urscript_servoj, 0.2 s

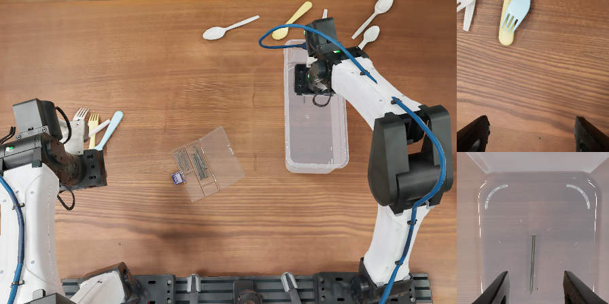R joints 12 122 88 -36 4 12, 470 -168 53, 33 0 -94, -3 -100 -1, 38. L joints 16 75 57 -63 1 8, 228 315 146, 15 3 -99, 16 -99 0, 60. Camera 33 31 901, 30 0 -95, -2 -100 -1
servoj([0.2181, 2.1329, 1.5312, -0.6284, 0.0776, 0.2165]) # right
rq_move(153) # right
servoj([0.2753, 1.3003, 0.9913, -1.1059, 0.0185, 0.1445]) # left
rq_move(94) # left

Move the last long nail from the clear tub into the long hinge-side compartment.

servoj([0.2177, 2.1585, 1.5019, -0.5847, 0.0786, 0.2252]) # right
rq_move(93) # left
